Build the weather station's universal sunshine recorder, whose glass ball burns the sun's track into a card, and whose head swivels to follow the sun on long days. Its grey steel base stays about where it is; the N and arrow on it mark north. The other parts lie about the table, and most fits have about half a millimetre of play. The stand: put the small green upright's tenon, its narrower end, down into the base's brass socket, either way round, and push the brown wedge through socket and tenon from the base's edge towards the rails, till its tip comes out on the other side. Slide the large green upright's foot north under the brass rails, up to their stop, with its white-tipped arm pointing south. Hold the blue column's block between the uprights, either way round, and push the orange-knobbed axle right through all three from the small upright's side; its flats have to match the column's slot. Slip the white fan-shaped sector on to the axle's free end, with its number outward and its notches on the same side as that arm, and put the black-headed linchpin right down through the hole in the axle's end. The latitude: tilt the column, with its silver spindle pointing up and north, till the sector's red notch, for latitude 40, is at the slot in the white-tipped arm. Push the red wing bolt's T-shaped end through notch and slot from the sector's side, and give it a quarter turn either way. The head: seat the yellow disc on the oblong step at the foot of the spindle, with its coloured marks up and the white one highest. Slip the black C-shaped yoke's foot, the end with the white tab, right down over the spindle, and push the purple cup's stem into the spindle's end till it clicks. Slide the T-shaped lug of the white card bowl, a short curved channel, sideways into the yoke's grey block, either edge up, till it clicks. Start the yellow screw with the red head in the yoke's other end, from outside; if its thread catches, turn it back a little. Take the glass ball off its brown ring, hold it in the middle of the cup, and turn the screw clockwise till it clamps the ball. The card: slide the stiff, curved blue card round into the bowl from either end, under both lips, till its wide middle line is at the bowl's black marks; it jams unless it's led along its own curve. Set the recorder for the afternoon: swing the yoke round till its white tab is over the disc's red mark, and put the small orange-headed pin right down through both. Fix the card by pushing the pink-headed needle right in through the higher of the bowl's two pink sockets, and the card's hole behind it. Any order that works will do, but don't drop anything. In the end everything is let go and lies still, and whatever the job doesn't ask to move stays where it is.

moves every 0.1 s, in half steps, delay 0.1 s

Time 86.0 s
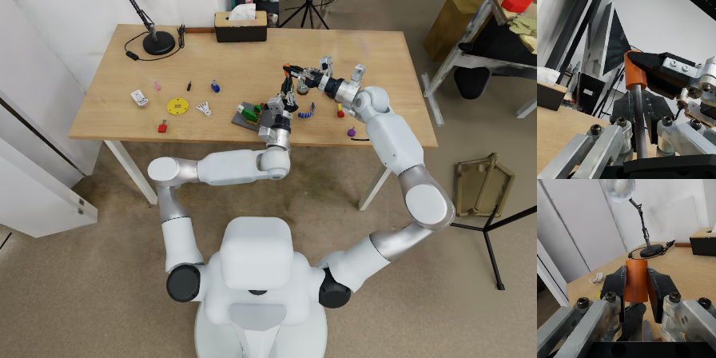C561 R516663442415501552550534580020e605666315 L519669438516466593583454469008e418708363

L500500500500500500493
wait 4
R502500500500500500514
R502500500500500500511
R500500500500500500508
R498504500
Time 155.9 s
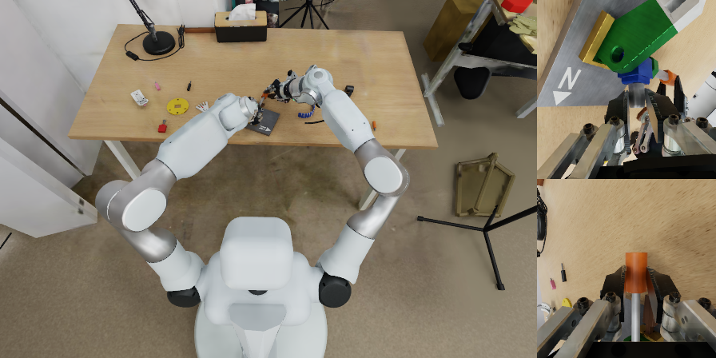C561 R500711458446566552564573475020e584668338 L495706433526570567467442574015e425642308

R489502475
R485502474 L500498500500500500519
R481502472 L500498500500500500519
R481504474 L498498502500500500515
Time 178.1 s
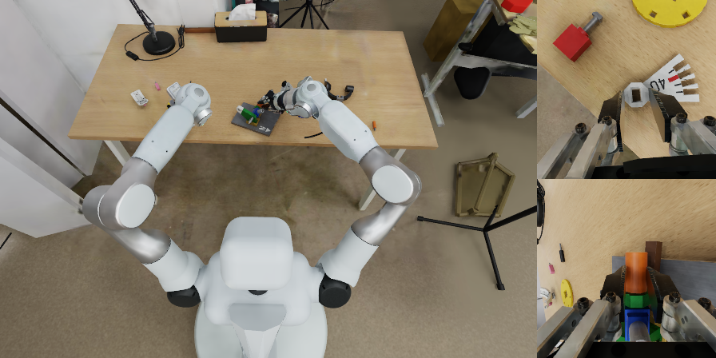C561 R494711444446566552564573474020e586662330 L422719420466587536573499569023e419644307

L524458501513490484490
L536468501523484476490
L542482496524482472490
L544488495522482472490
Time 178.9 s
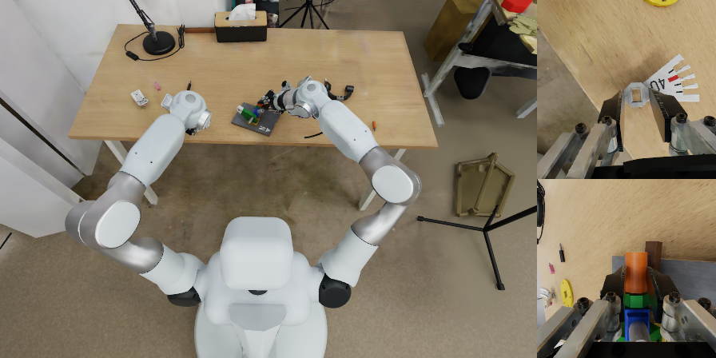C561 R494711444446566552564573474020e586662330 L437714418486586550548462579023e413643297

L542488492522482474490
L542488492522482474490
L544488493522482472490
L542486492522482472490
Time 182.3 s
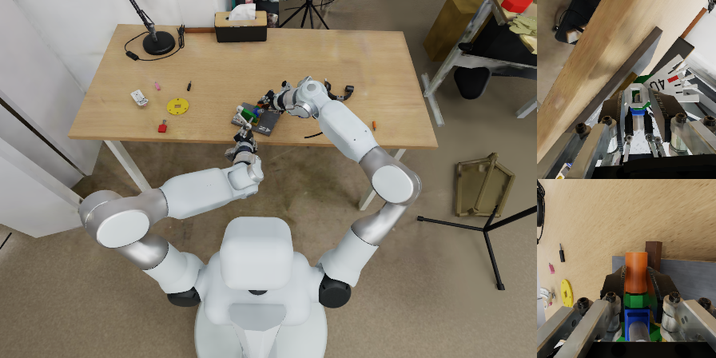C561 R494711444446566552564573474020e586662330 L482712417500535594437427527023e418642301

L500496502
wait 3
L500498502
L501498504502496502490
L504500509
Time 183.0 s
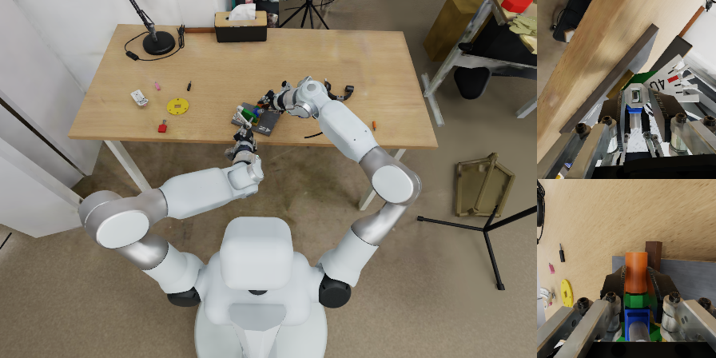C561 R494711444446566552564573474020e586662330 L482711418499534594437427526023e418642301

L508502512e494510527
L504502511e482514529
L505504507
L505502507
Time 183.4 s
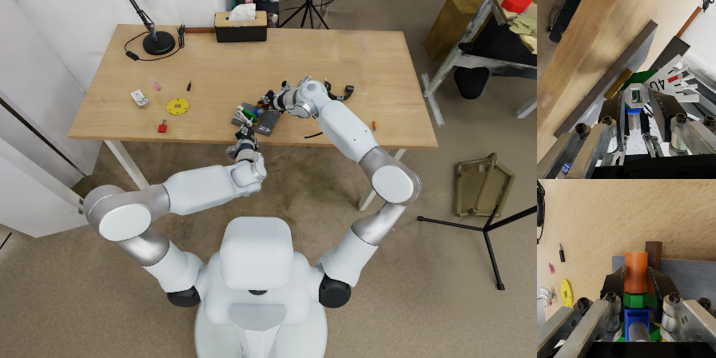C561 R494711444446566552564573474020e586662330 L483711420497534594437426525023e418643305

L505500507
L504500509e490510518
L504498509e488510520
L504498509
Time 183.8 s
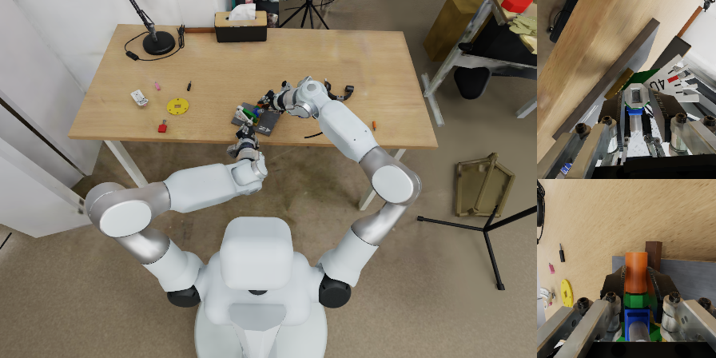C561 R494711444446566552564573474020e586662330 L483711421497534594438426525023e418644307

L503498505
hold
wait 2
L505498507
L505498513
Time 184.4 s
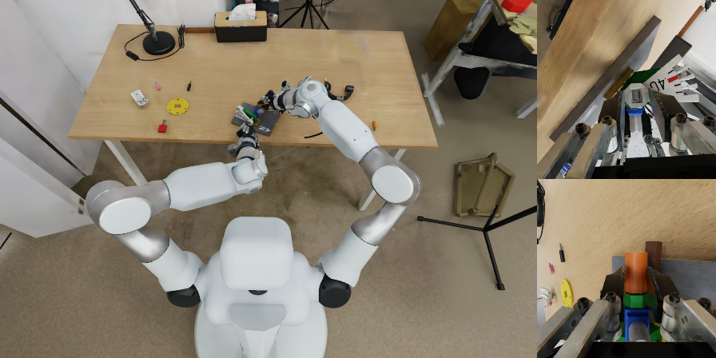C561 R494711444446566552564573474020e586662330 L484711422498534594437426525023e417645308

L505498513
L505498513
L507500514e500508520
L505500513e497510524
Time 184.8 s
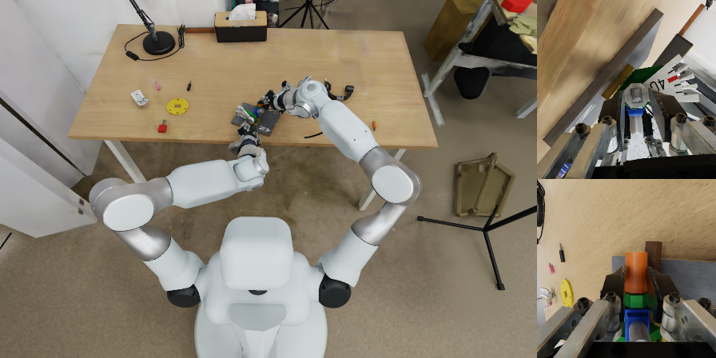C561 R494711444446566552564573474020e586662330 L485711424497534594438426525023e418645310

L505498507
L501498504
hold
hold
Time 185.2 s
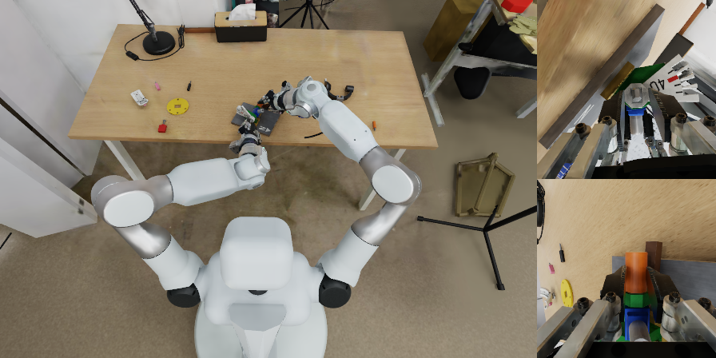C561 R494711444446566552564573474020e586662330 L485711425497534594438426525023e418646312

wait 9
L500500502500500500514
L500500500500500500508
L500500500500500500506
hold
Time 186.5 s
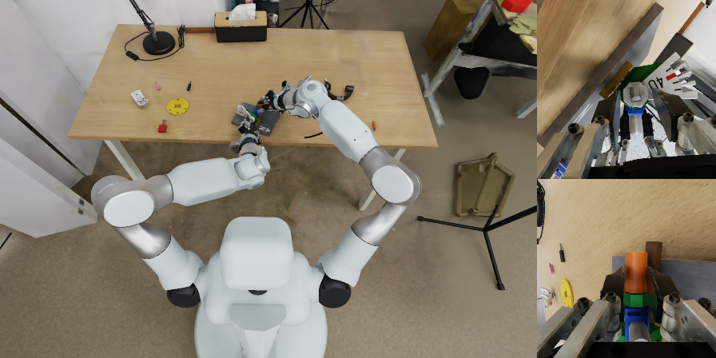C561 R494711444446566552564573474020e586662330 L485711425497534594438426525031e418646312

L499490477
L497478456498500498500
L483448474497498493500
L467428503494494491500
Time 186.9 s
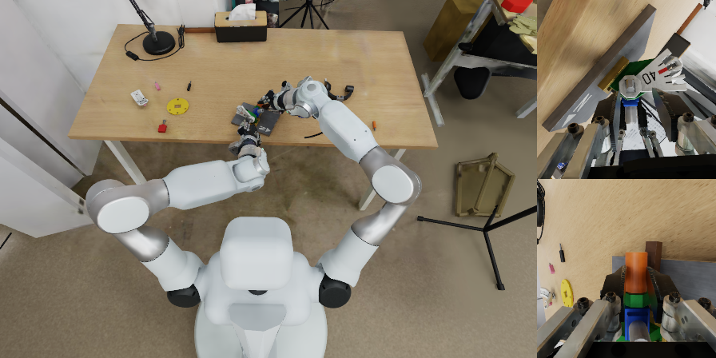C561 R494711444446566552564573474020e586662330 L485707421498534594437427525031e415645308

L454410527493492486500
L450406535493492484500
L442410543492490480487e496492460
L437414546490488480487e512486462
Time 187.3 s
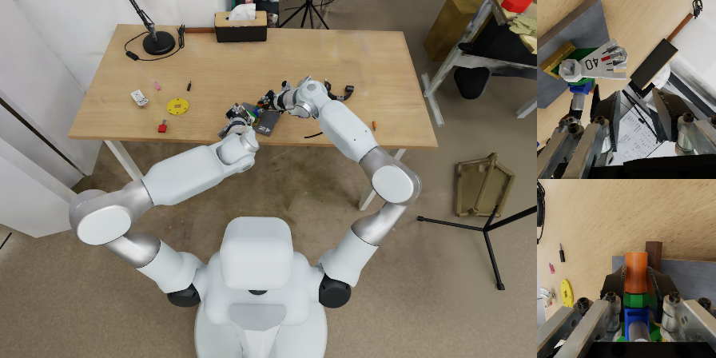C561 R494711444446566552564573474020e586662330 L476691426497541591429435527029e408646303

L426418552490486480490
L423428556489486475500
L428456553488488477500e514496503
L437472548490488480500e537482491
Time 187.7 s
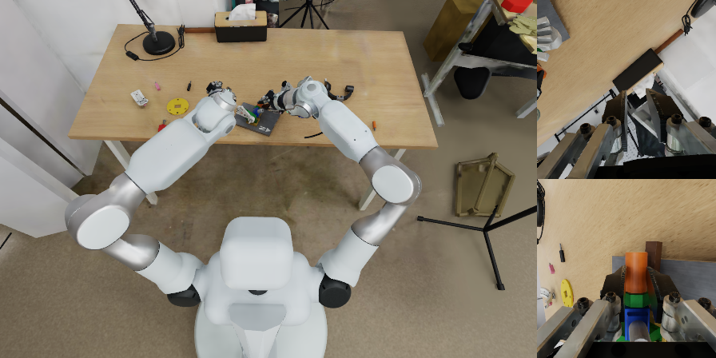C561 R494711444446566552564573474020e586662330 L463677436497549587418449525018e409645300

L440478543491488484500
L438488545491488482500
L436506544489490482500e528494514
L438520545489490482500e532496521
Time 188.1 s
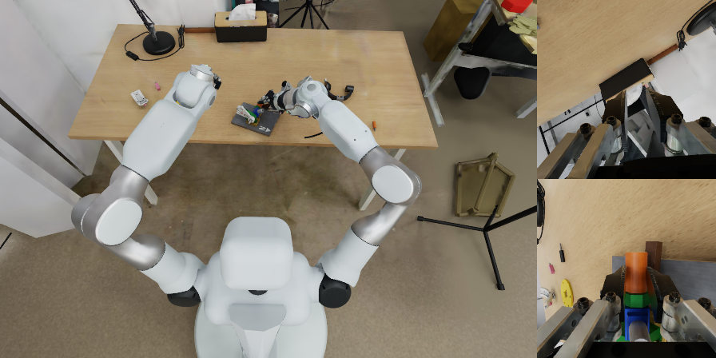C561 R494711444446566552564573474020e586662330 L451674445498555583410462522018e415643301

L440526543491488484500
L445534540491490484500
L450544537489492483500
L467528522492494490500e514502519
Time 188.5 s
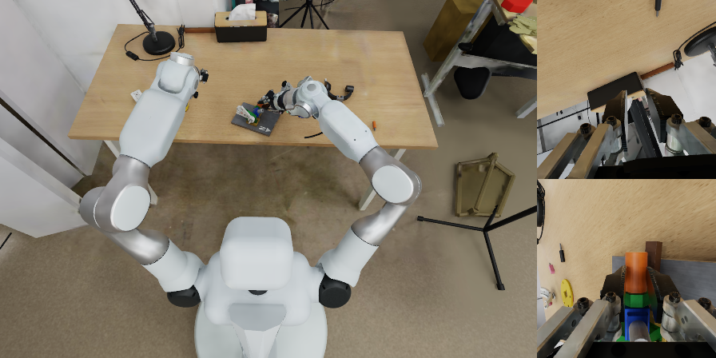C561 R494711444446566552564573474020e586662330 L440679454499560580405474518018e417644307

L471532521493494493500
L471544525494496489500
L455564532491494486500
L474542517494496491500e508506520
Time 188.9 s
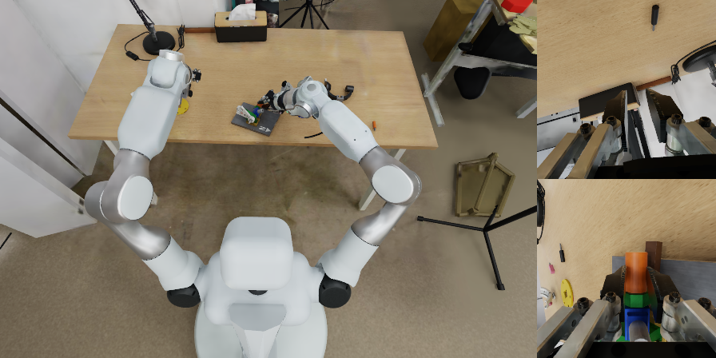C561 R494711444446566552564573474020e586662330 L433686459501564577403482516018e417646312

L481538514495496493500e515502517
L474546519495494493500
L462566527492494488500
L476546516493496493500
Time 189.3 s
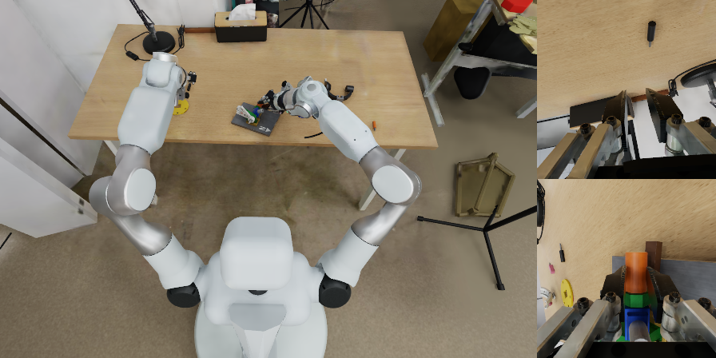C561 R494711444446566552564573474020e586662330 L428695463502566575401489513018e417648316

L481542514495496493500
L483546515496496491500e504510521
L476560516493496493500e505512526
L479548512495496495500
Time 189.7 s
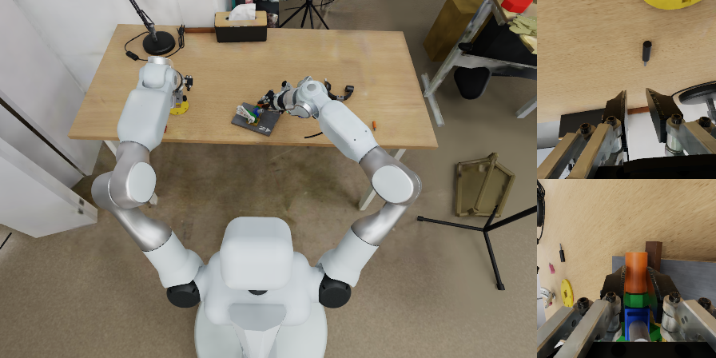C561 R494711444446566552564573474020e586662330 L424702466504568573401494511018e416651321

L493524507
L491522504
L491522506496498497500
L491528504497498495500
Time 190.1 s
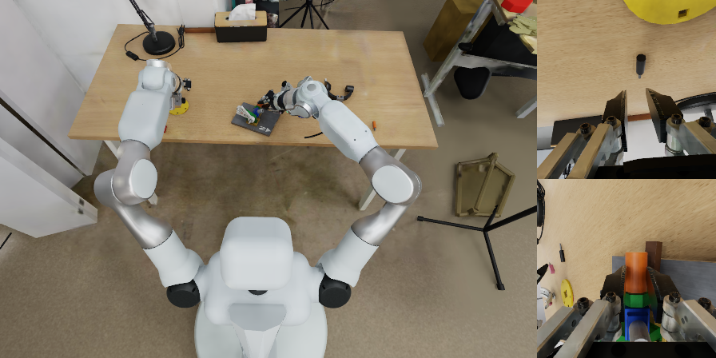C561 R494711444446566552564573474020e586662330 L421709468504569572400497509018e416652324

L493522503
L496522501496500497500e513500507
L498524502e516500509
L495520503498498498500
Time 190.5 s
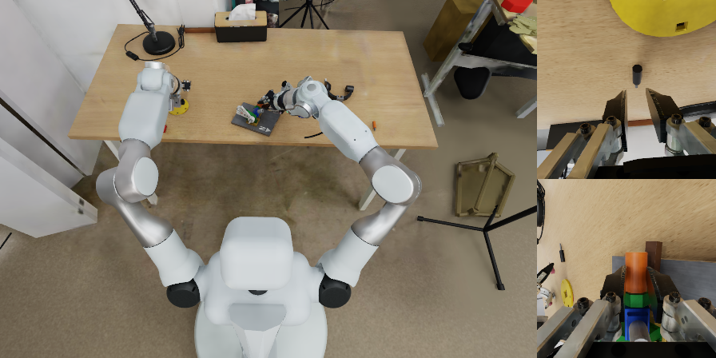C561 R494711444446566552564573474020e586662330 L420712469505570571400499509018e416653325

L493516503
L496516499
L498514498
L500508498
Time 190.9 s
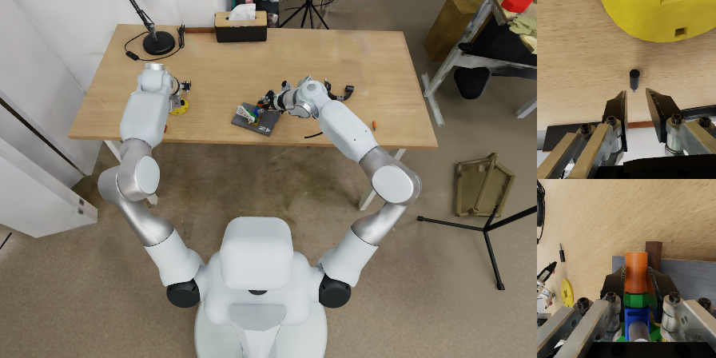C561 R494711444446566552564573474020e586662330 L419714470505570571400500508018e416654326

L500508498
L500508498
L500506498
L500504498
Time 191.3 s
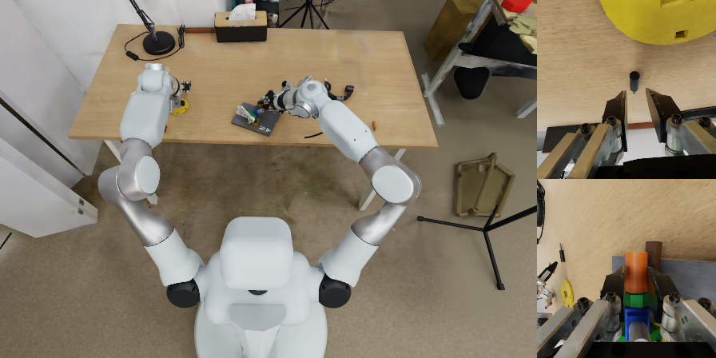C561 R494711444446566552564573474020e586662330 L419715470505570571400500508018e416654327

hold
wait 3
L500510508498500500500
L501516515
L503516517
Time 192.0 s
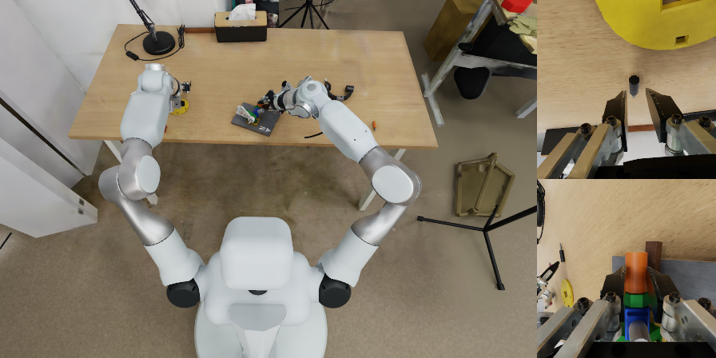C561 R494711444446566552564573474020e586662330 L418717471505571570400500507018e416655328

L505508515
L505504513
L506504511
L506504511
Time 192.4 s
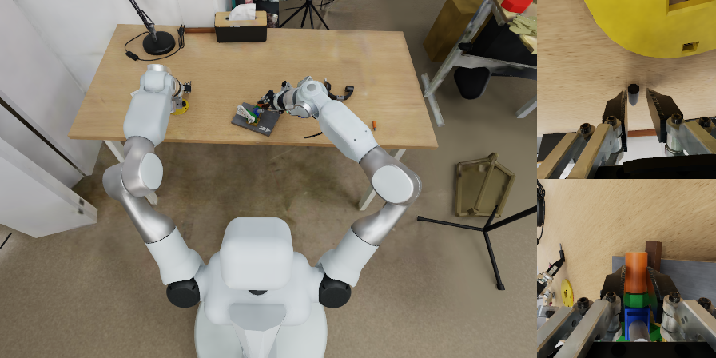C561 R494711444446566552564573474020e586662330 L418720473505571570400500507018e417657330

L505506513
L504506511
L505504507498500500482
L504504501498500500482e511500506
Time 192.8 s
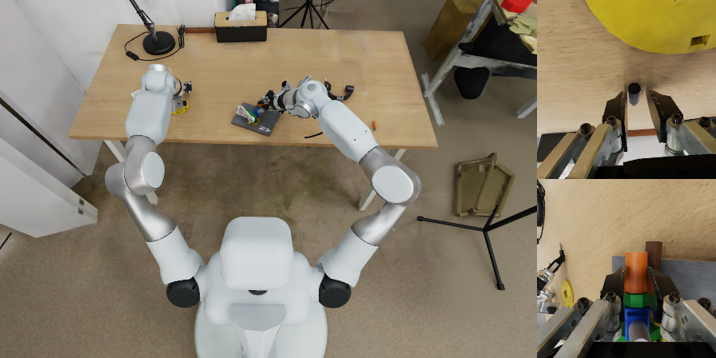C561 R494711444446566552564573474020e586662330 L419720475505571570400500507014e417658332

L502504500500502500490
L500504498500502500491
L500504498498500500491
hold
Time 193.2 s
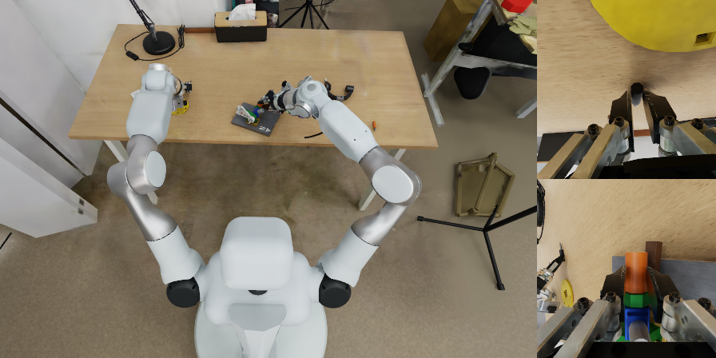C561 R494711444446566552564573474020e586662330 L419720475506571570400501508010e418658333

hold
hold
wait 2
L502476498500502502491
L503448496501504504491
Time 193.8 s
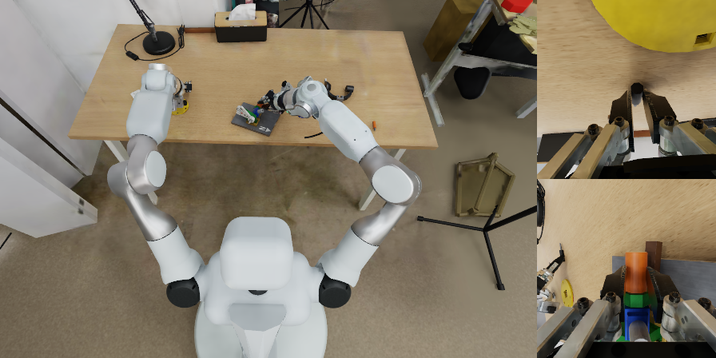C561 R494711444446566552564573474020e586662330 L419720475506572569400501508010e418657332

L514414491506514511491
L521388486511524517491
L528384481514530519491
L529390477514530521491
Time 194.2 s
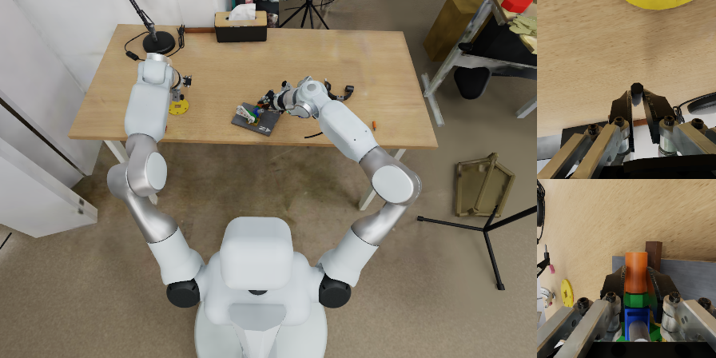C561 R494711444446566552564573474020e586662330 L421710473508572569402493518010e420655330

L533400476512530521491
L533406476512532521491
L528412475512532521491
L528416473514532521491e519478469
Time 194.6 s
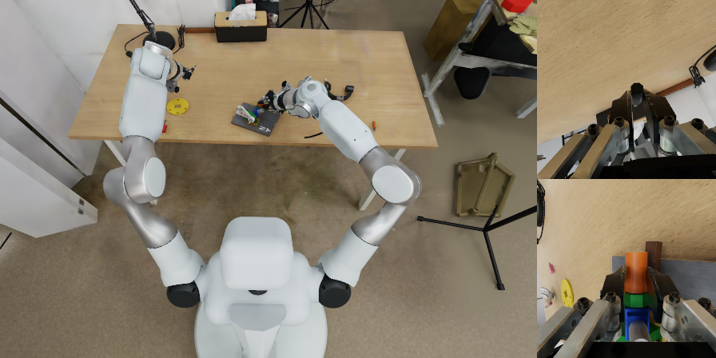C561 R494711444446566552564573474020e586662330 L428691467514569571413475541010e422650323

L530422473514532521491e519480469
L528430473512530523491
L528438473512530521491
L532438474512532521491
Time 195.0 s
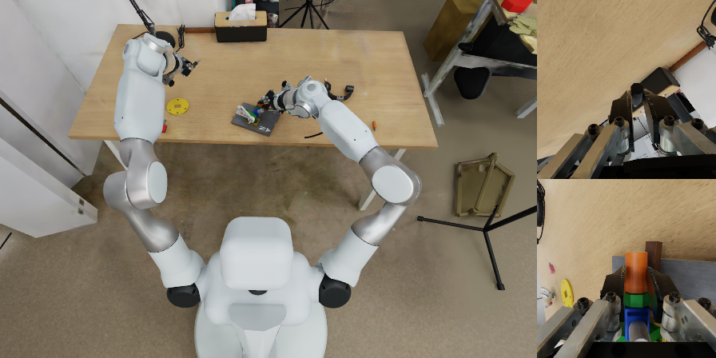C561 R494711444446566552564573474020e586662330 L434680461520566572429459557010e425647318

L530444471512532523491
L530448471512532523491e484494478
L531452470512532521491e478496477
L537456471512532519491
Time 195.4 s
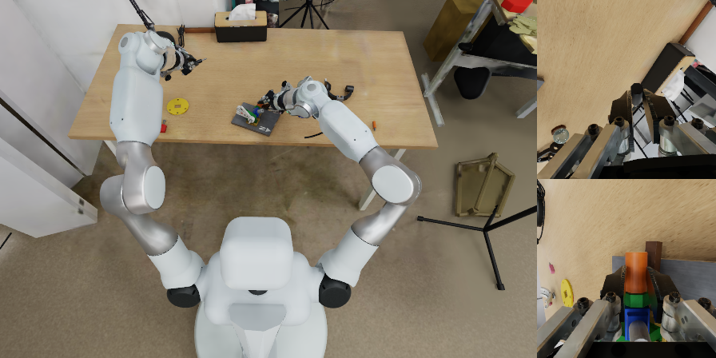C561 R494711444446566552564573474020e586662330 L440672456525566571452445568010e425645315

L535464470512532521491
L535472470512532521491
L533478470512532521491
L535482468510534522491e481498484
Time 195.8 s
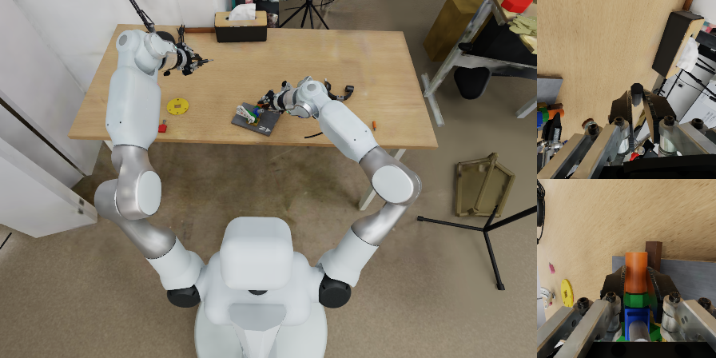C561 R494711444446566552564573474020e586662330 L446668451531565569474435572010e423644312

L533488468510532522491e477500485
L537490469512532519491
L537498467510534520491
L535502468510534522491
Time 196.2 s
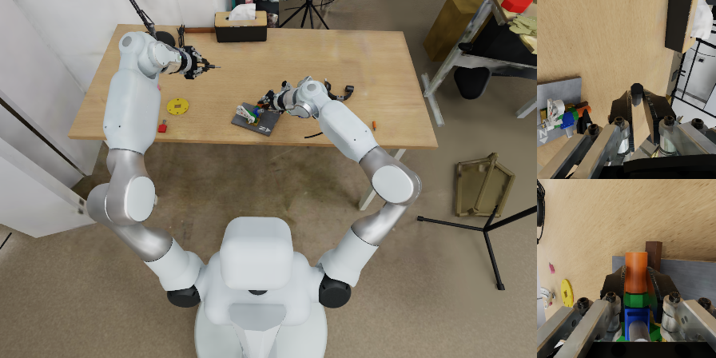C561 R494711444446566552564573474020e586662330 L453668445536567565506429570010e420644309

L533508470510532522491
L533512468510532520491
L533518468510532520491e475502483
L533522468512532521491e468506485
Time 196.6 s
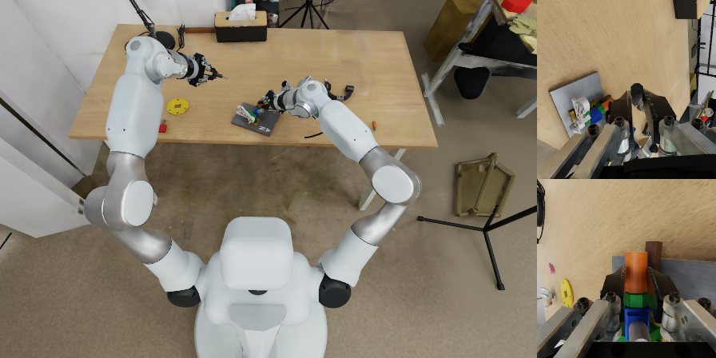C561 R494711444446566552564573474020e586662330 L459672439539569560533428561010e420643307

L540526465511534518491
L540532463510534520491
L535540466510534522491
L535546466510534522491e460514498
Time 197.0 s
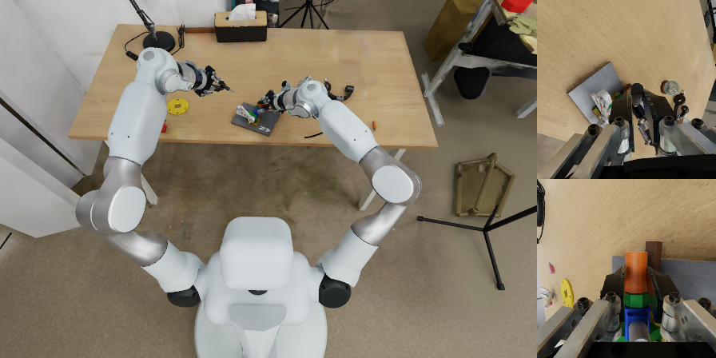C561 R494711444446566552564573474020e586662330 L465680434542572556557432546010e415644305

L535552468508532520491e448520504
L539550469507528514491
L529538475506520511491
L522528482502514509491e467518510
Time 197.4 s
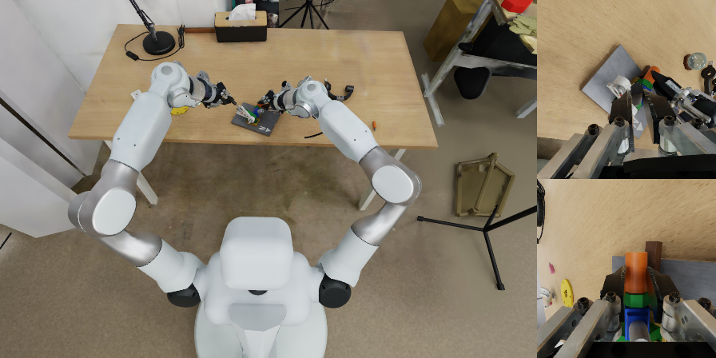C561 R494711444446566552564573474020e586662330 L471692429542575551574439529010e409647305

L520520490503512505491e460526518
L522520492504510503491
L520516492504508503491
L517508495e477518514
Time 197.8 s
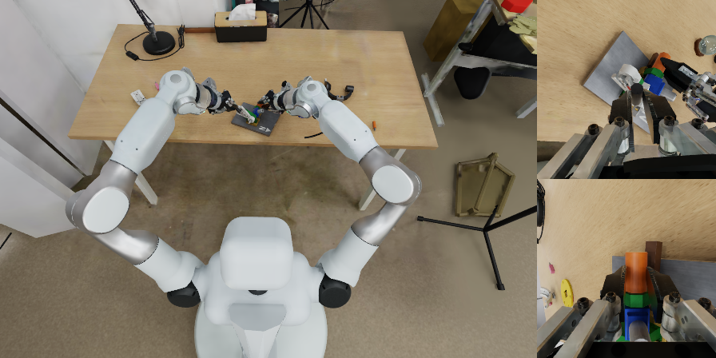C561 R494711444446566552564573474020e586662330 L474698427542576549578442523010e404650308

L513504498e470524518
L513506498
L513504498
L513502498
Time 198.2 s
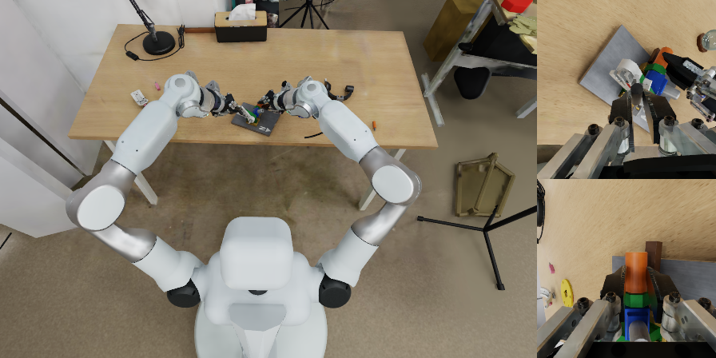C561 R494711444446566552564573474020e586662330 L476700427542576549579442522010e401652310

L510502500e481518514
L508498500e481518514
L505494497
L502490498
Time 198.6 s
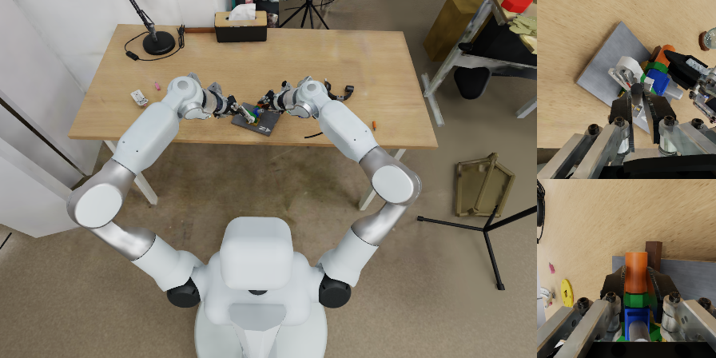C561 R494711444446566552564573474020e586662330 L477703427542576549579442522010e399655312

L500490498
L500490498
L500490498
L500490500
L500494500
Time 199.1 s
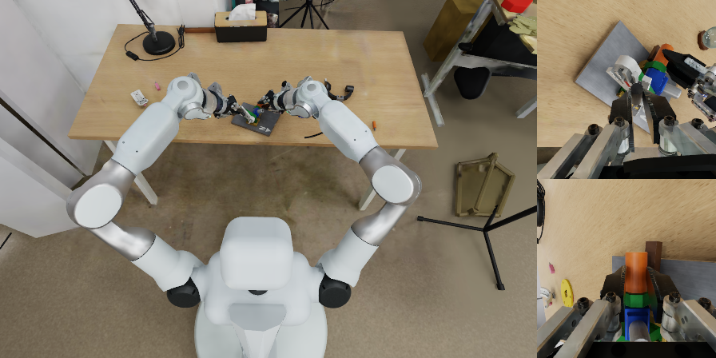C561 R494711444446566552564573474020e586662330 L478702427543576549579442521010e399655312

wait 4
L504502499
L509506496502502502491
L509506496
L509506496e489512512
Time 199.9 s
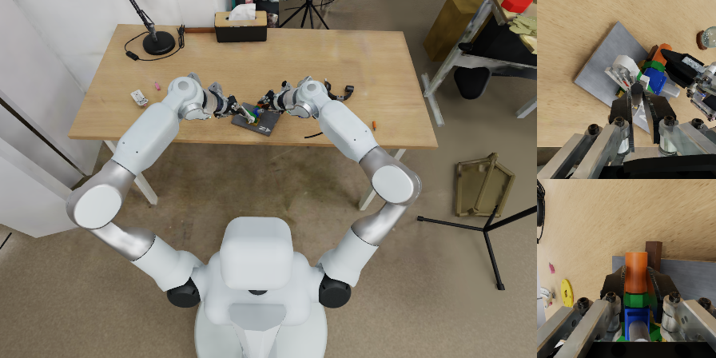C561 R494711444446566552564573474020e586662330 L478702426542576550579442520010e398655312

L509508498e487516516
L509514498
L507514497
L507510497
